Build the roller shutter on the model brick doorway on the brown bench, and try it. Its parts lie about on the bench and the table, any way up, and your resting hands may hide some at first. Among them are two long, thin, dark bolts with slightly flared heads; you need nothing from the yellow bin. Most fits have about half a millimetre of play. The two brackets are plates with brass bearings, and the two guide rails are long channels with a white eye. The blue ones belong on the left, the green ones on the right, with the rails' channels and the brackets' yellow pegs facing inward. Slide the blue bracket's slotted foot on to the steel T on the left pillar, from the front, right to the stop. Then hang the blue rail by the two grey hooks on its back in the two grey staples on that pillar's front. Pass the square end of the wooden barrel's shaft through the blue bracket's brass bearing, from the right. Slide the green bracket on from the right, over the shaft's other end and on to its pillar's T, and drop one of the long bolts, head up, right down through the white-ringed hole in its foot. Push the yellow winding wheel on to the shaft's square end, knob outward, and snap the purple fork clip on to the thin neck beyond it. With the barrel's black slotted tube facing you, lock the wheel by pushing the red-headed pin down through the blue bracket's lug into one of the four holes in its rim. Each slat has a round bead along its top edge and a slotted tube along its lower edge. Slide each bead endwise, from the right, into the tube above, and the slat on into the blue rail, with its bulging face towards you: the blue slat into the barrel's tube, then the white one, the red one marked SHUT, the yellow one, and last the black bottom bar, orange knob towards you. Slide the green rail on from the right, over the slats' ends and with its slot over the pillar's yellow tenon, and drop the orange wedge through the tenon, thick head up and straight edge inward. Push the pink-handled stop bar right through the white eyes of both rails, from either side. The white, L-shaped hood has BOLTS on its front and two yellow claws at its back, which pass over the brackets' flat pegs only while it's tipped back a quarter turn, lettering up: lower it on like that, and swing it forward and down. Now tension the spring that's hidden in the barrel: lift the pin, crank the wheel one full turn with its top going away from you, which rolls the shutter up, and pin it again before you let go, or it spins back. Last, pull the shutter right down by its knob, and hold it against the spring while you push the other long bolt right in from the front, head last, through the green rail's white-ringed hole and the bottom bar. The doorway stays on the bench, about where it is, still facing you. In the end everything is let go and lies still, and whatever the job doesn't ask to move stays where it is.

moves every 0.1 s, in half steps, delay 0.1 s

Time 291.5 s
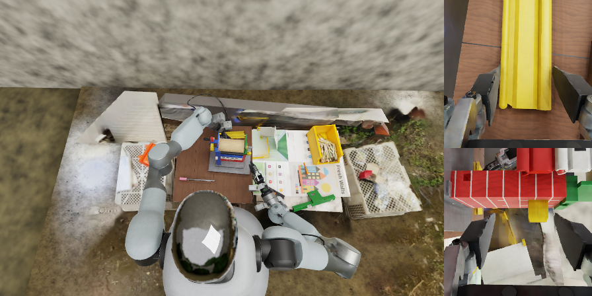C571 R539806330458502591501400503057e616742213 L513833384550587499507495400049e434734310

L499504498
L498504496
L498504496
L500504496
L498504496
L499504498
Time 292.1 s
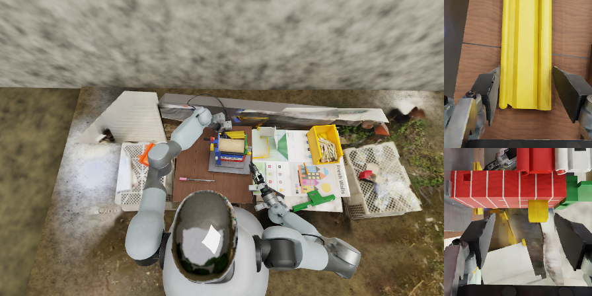C571 R539806330458502591501400503057e616742213 L513833384550587499507495400049e434734310

L499504498
L498504496
L498504496
L498504496
L498504496
L499504498
L499502498
R496486495504498505466 L500476496
R490470493509494509466 L500448496
